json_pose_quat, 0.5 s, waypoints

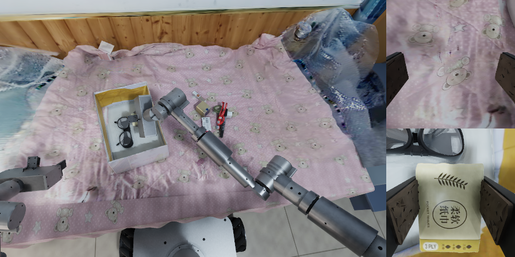R 558 178 79, 37 37 -85, 89 10 43, 47. L 360 456 141, 54 3 -84, 3 -100 -1, 78. Camera 153 27 872, 40 -9 -91, -7 -100 6
{"right": {"position": [0.558, 0.178, 0.079], "rotation": [0.025, 0.612, 0.743, 0.272], "gripper": 0.047}, "left": {"position": [0.360, 0.456, 0.141], "rotation": [0.012, -0.959, -0.014, -0.282], "gripper": 0.078}}

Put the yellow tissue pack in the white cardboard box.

{"right": {"position": [0.560, 0.175, 0.053], "rotation": [0.021, 0.616, 0.741, 0.268], "gripper": 0.042}, "left": {"rotation": [0.011, -0.959, -0.015, -0.282]}}
